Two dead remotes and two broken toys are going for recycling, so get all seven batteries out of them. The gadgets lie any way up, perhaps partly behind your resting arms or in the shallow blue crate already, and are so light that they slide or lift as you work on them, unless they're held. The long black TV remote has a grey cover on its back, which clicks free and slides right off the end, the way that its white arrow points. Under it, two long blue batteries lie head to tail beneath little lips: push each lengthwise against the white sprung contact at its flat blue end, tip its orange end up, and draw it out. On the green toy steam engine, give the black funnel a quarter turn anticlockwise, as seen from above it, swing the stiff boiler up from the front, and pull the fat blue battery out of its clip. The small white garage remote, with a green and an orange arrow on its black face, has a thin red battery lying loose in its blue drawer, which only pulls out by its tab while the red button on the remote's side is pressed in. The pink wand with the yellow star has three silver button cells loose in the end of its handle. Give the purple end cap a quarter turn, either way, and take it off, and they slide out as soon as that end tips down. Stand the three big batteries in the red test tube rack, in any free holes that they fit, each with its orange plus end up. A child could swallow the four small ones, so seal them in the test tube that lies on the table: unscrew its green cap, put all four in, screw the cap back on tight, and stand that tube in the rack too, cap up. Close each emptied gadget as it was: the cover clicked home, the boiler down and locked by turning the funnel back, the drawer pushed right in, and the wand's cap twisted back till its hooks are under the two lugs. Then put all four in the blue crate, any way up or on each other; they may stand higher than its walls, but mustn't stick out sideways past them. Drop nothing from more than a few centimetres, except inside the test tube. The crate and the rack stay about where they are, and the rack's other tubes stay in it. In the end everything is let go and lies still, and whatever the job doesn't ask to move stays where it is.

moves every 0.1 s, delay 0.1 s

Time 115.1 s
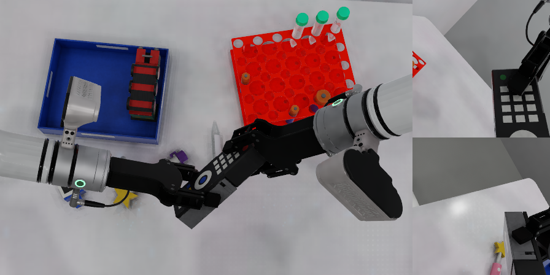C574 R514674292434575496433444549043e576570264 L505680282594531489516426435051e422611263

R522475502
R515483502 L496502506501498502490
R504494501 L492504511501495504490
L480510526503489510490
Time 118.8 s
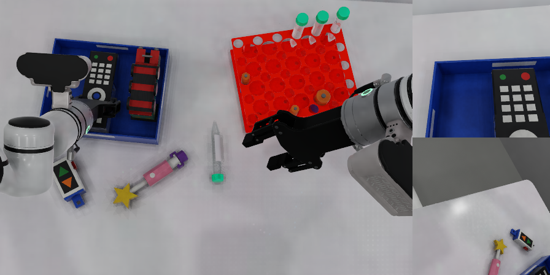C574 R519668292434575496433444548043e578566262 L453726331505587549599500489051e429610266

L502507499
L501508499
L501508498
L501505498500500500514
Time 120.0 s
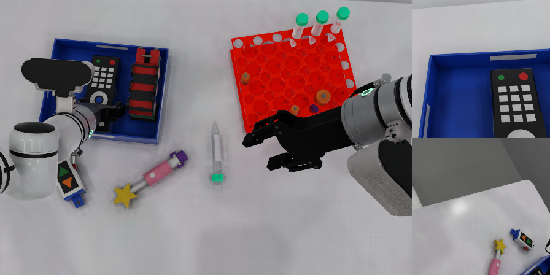C574 R519668292434575496433444548043e578566262 L454729331505587549599501489059e429612266

hold
R500501496496504500500 L500496500
R500503491493507500500 L500491500
R501503492492507500500 L500480499
R503502495493506500500 L500471498
R505502498494504500500 L498463496
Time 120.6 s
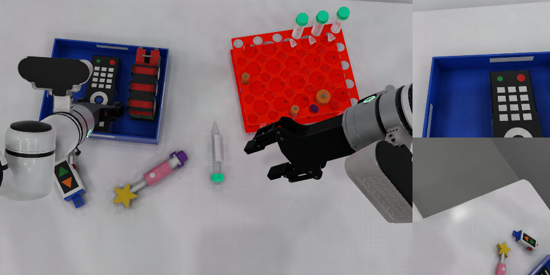C574 R520669290434575494438449560043e578566262 L454723329505587549599500489059e427606266

R507503499494503500500 L498458495
R508503501495502500500 L508469494496483489471
R508502500496501500500 L518481493491466477471
R509502501496500499500 L527492489488460475481
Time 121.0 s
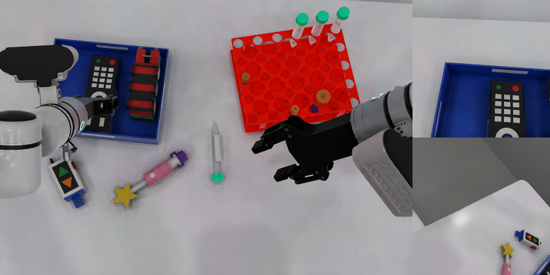C574 R522670290433574491440453565043e578568263 L457711326508589545598485513035e425597266

R509502502496500499500 L530496489488459476500e510496504
R509502504496500500500 L535501487488458478500e513503506
R510502503496499500500 L537503485487458480500
R511502504497499499500 L540506483488458482500
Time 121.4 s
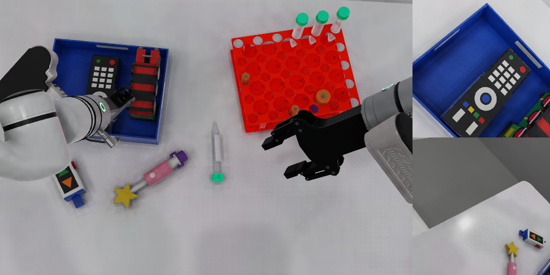C574 R526670291434574487439457567043e579572265 L470711321513593535560465571031e428597267

R510502504 L539507482488457483500
R509502504498499499500 L540508481489458485500
R510502504497498499500 L538508481490457486500
R509501504497498500500 L539508481491457488500
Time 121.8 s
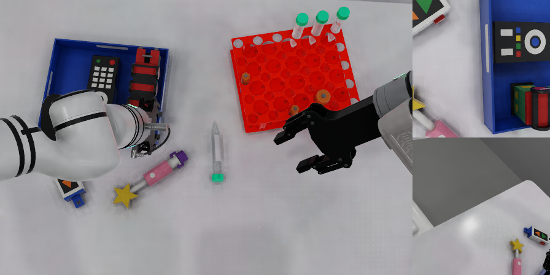C574 R530670293435574484437460567043e579576266 L484714314514595529492472596031e436602270

R509502503 L537507482492457489500
R506502502498499499500 L535506482494456490500
R504502501 L532506482495456491500
L529505483497456491500
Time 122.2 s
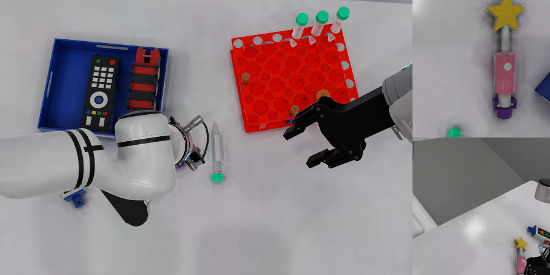C574 R533670294436574481436462567043e579579268 L498716307510595528428487569031e447607270

L525505484498455492500e527519497
L519504486500459493500e525520495
L515505487501462494500
L509504491502474496500
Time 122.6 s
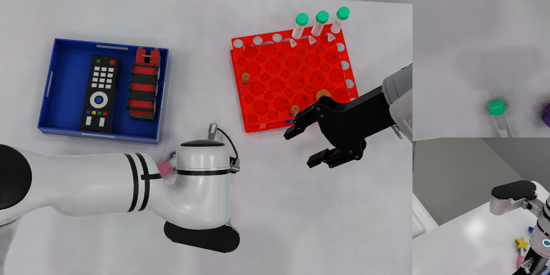C574 R533671294436574481436462567043e579580268 L505717302502595532401499510031e456613269

L507503495502485498500
L502501498501494500500
L503500499
hold
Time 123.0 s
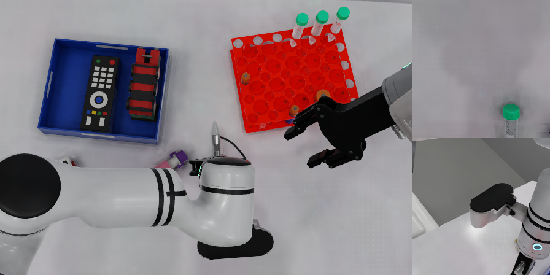C574 R533671294436574481436462567043e579580268 L506718301499594533400500497031e460616268

hold
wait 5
L500503501
L500507502
L500515504500499499500
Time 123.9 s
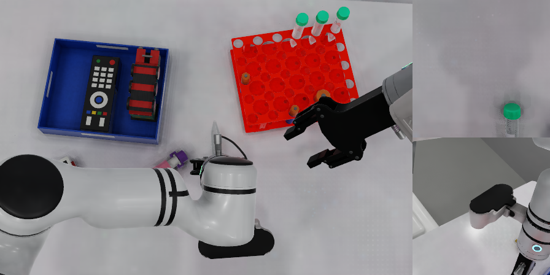C574 R533671294436574481436462567043e579580268 L507719301499594533400500497031e461617268

L500519506
L500516504
L501513502
L500513502
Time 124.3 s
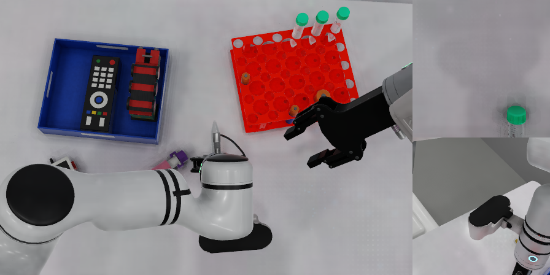C574 R533671294436574481436462567043e579580268 L507725304499594533400501496031e462620266

L500511503
L500509502
L500508501
L500507500500500499500
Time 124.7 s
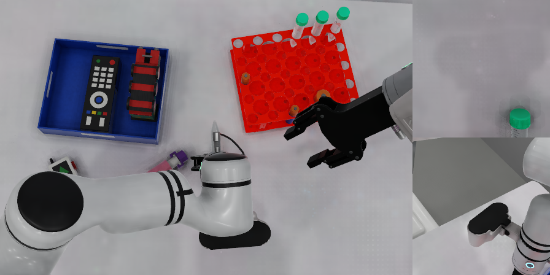C574 R533671294436574481436462567043e579580268 L507729305499594534400501496031e463622265

L500507501
L500508502
L500506501
L500503499500500500469
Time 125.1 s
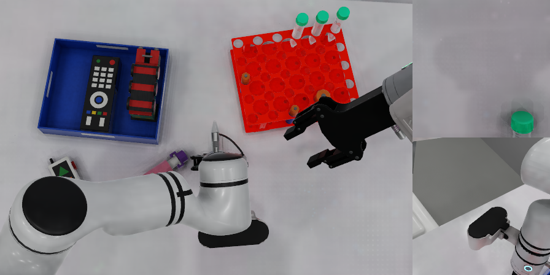C574 R533671294436574481436462567043e579580268 L507731306500594534400501496031e464624265

L500502499500500500469
L500501500500500500481
L500501500500500500485
L499501500500500500485
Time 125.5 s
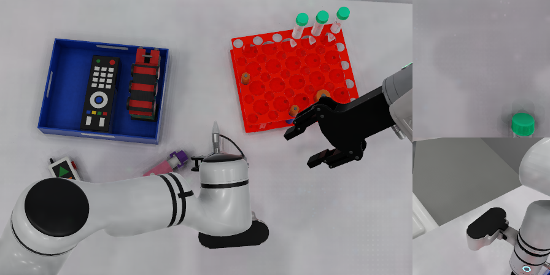C574 R533671294436574481436462567043e579580268 L507731305500594534400501497016e464624265

L500501500500500500485
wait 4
L499497500
L499493500
L499483501
L500475501
R495501500499510496492 L502469501498487485490
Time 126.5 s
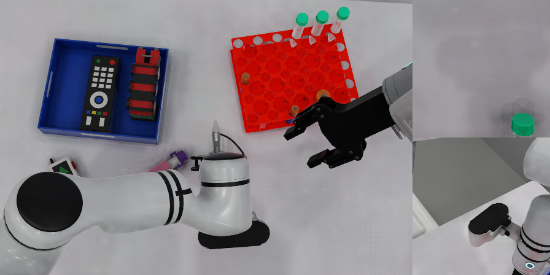C574 R533671294436574481436462567043e578577267 L507725305500594533400501497016e458621266

R490503501498520491492 L503466500495474471490
R485499502499523490495 L498466503491469468490
R484498503500523490500 L499467501488469468490
R484499501500523491500 L502468497484470468490
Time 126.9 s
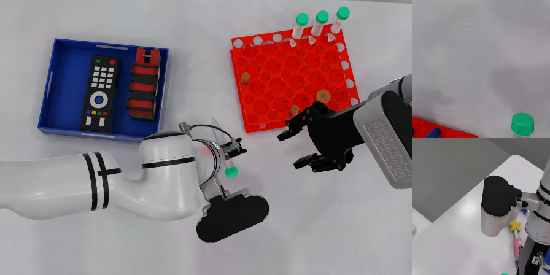C574 R529673294444582497457473586037e573566262 L511711304530591528419539456016e439618266

R484499501500523492500 L502469495481471469490
R485500501500524493500 L503469495477471470490
R486501501501524494500 L504469494475473471490
R488502499502522495500 L503471495474476474490
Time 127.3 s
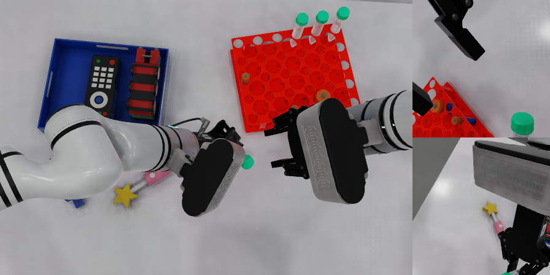C574 R523674295455588515488477596037e565556256 L514697301559579518464545418016e422622259

R489502499502520496500 L503475496475480477490
R493502500501514498500 L502483496481486484490
R496501500501508499500 L501491496487492491490
R499501500501504499500 L500496497494497496490
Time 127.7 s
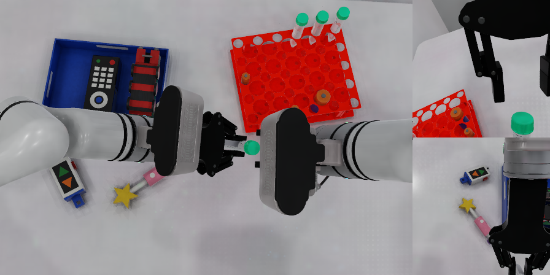C574 R521675295463589526508475597037e561553252 L516689300573567511491526404016e417626254

R498499499
hold
hold
hold
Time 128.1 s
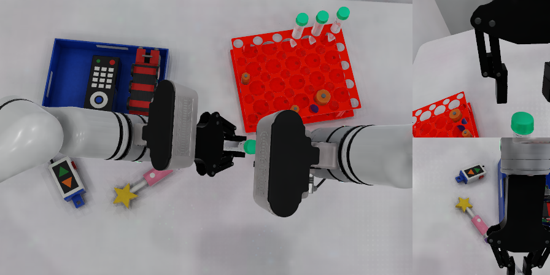C574 R520674295463589527508474596037e561553252 L515689300574566511492525403016e416626253

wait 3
R499502501
R499504501
R497509503499500500500
R495513505498500499500
R494516504
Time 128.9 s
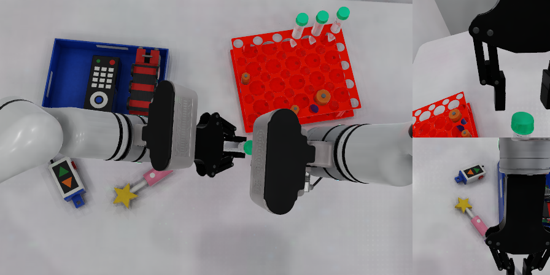C574 R519677297463589526509476597037e560555254 L515689300574566511492525403016e416626253

R495516503
R497512502
R498508502
R499504501500500500463
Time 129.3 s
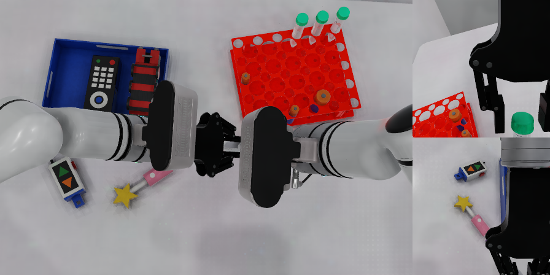C574 R517682298464590525508476597037e558558257 L515689300574566511492525403016e416626253

R499502500500500500463
R500501500500500500476
R500501500500500500480
R500501500500500500480
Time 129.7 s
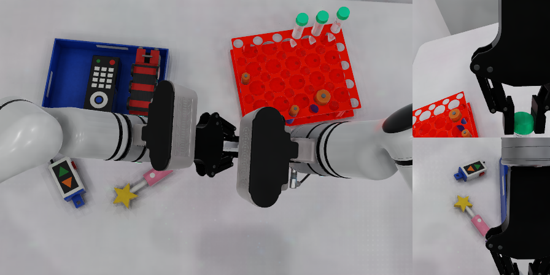C574 R517682298464590525508476597021e558559257 L515689300574567511492525403016e416626253

R500501500500500500480
R501500500502494498490
R501500500505487497490
R501500500511474493490
R501500500515464490490
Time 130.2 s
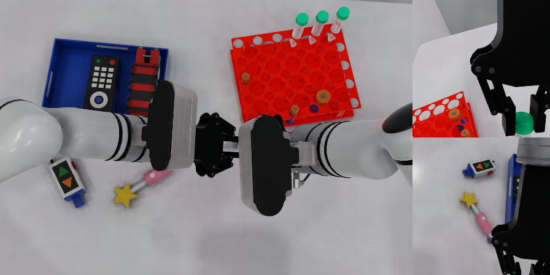C574 R517682298463589525486468594021e559559258 L515689300574566511492525403016e416626253

R501499500517458488490
R501499500518456487490
R501499501518455487490
R501499501518455488490
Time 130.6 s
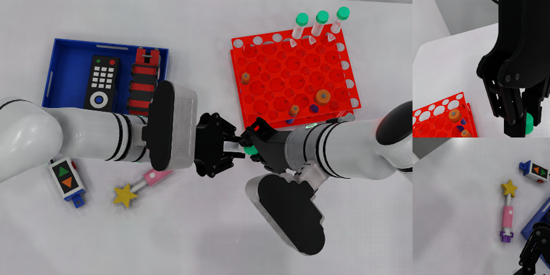C574 R517682297464590525429456555021e561559258 L515689300574566511492525403016e416626253

R500498501519455488490
R501498500519456488490
R501499500518455487490
R501499501518455487490
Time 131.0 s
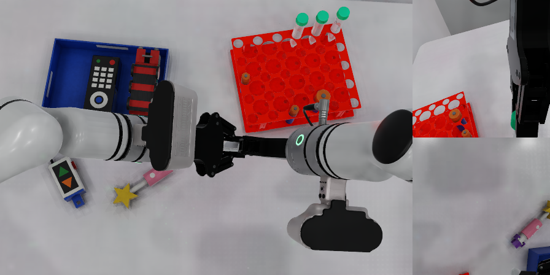C574 R517681297464590525407466485021e563559258 L515689300574567511492525403016e416626253

R500499501519455488490
R500499500519455488490
R501499500517458488490
R500499500516459489490
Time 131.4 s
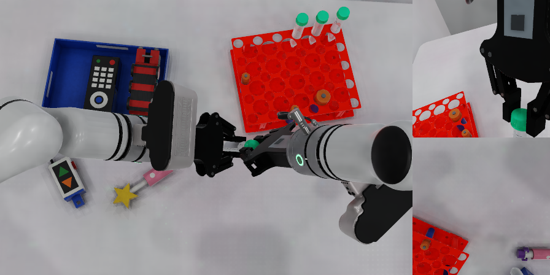C574 R518681297464590525435495425021e565559258 L515689300574566511492525403016e416626253

R500499500512471492490
R500499501508483495490
R501496499504491498490
R502494498
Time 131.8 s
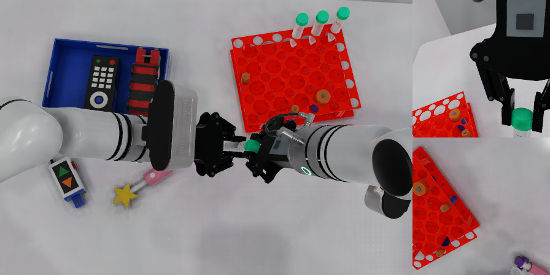C574 R518680297464590525461510409020e566558258 L515689300574566511492525403016e416626253

R504488497
R506484496
R505486497
R504490498
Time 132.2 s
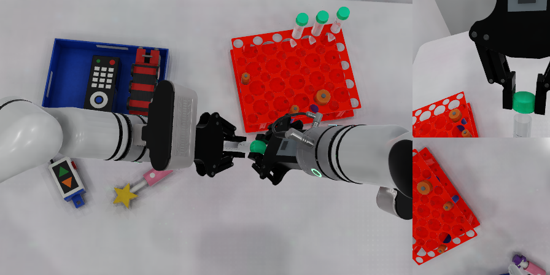C574 R520676296463590525461510409020e568555255 L515689300574566511492525403016e416626253

R502495499
R501498500
hold
hold
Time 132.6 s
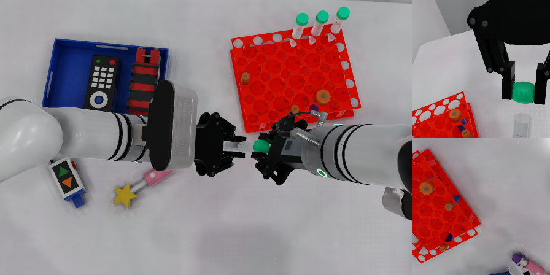C574 R520674296463590525461510409020e568555255 L515689300574566511492525403016e416626253

R501506499498500497490 L494500502500498500490
R503513498497500495490 L488500504500496501490
R502525496495499492490 L480500509501494501490
R503534493494498490490 L476500510501493501490
R502533492494497490490 L476501509501493501490
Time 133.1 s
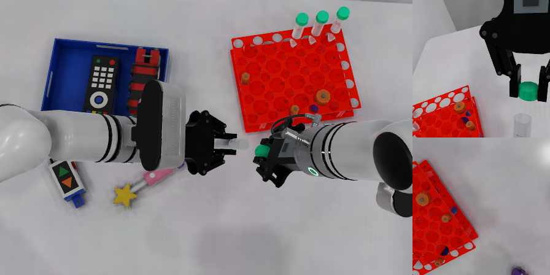C574 R521683294472594519463508408020e560558257 L509689302573567516499525403016e413625251

R501533490494496491490 L480501508500495501490
R499535490494494491490 L483501507500497500490
R499538488494494491490 L485501506500497500490
R500528491496496494490 L489502504
